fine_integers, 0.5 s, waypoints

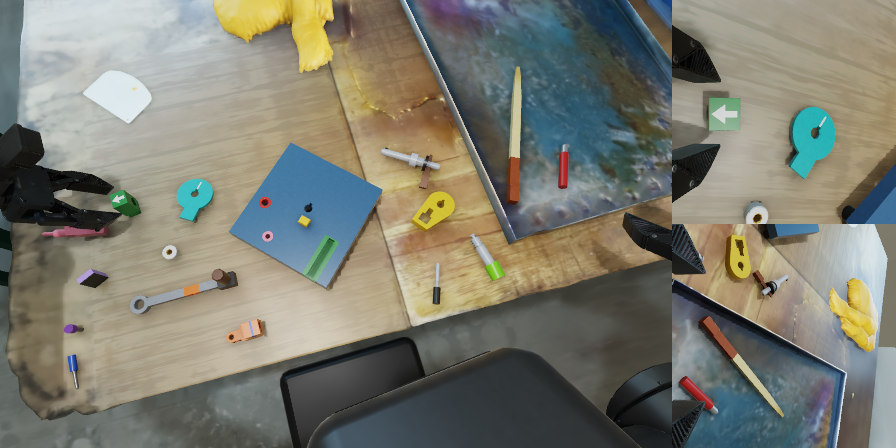R 265 -448 205, 75 29 -59, 36 -93 1, 103. L 530 394 52, 10 -48 -87, -98 -19 -1, 57. Camera 170 38 709, 31 -8 -95, -25 -97 0
26504,-44847,20508,-26205,-5019,-13340,10300,52955,39369,5206,21290,-17620,5668,5688

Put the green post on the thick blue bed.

26504,-44847,20508,-26205,-5018,-13340,10300,53179,37979,3174,21281,-17614,5646,5575
